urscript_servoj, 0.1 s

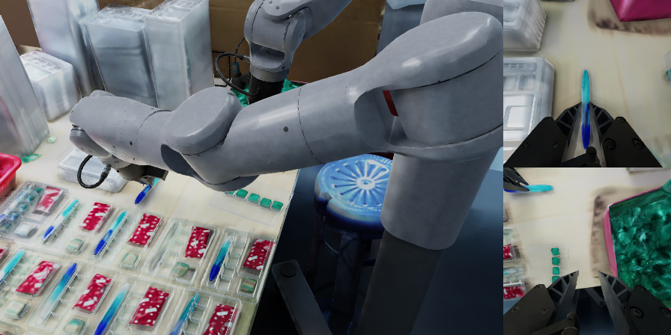R joints -11 -45 -14 -108 152 24 -68, 365 -114 107, 9 1 -100, 6 -100 -1, 30. L joints 30 -80 -17 -27 -9 10 -61, 541 64 16, 6 -42 -91, -99 -13 0, 12. Camera -28 677 759, 35 -68 -65, -88 -47 2
servoj([-0.1873, -0.7833, -0.2389, -1.8890, 2.6474, 0.4217, -1.1831]) # right
rq_move(157) # right
servoj([0.5158, -1.3910, -0.2951, -0.4628, -0.1612, 0.1820, -1.0599]) # left
rq_move(216) # left

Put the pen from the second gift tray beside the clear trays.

rq_move(155) # right
servoj([0.5129, -1.3951, -0.2948, -0.4562, -0.1614, 0.1809, -1.0612]) # left
rq_move(115) # left
